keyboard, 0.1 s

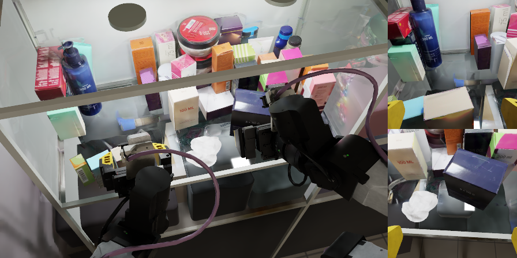R 150 625 421, -21 64 74, 97 2 26, 94. L -126 658 384, -30 24 92, 95 9 29, 85. Camera 820, 0 83 56, 100 0 0

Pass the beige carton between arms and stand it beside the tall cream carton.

R> a13 f6 w7 i1 q1 L> a1 r4 w1 e1
